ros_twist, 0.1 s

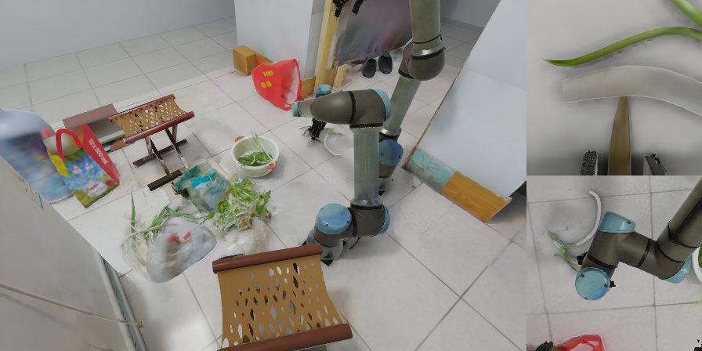R 360 -246 698, 20 -7 -98, 31 95 0, 87. L 426 -318 19, 0 0 -100, -13 -99 0, 32. Camera -152 790 1014, 45 -49 -74, -74 -67 0

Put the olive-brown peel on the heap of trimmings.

right_twist: {linear: {x: 0.000, y: 0.000, z: 0.000}, angular: {x: 0.00, y: 0.00, z: 0.00}}
right_gripper: {position: 0.087}
left_twist: {linear: {x: 0.001, y: -0.001, z: 0.004}, angular: {x: 0.00, y: 0.00, z: 0.00}}
left_gripper: {position: 0.029}
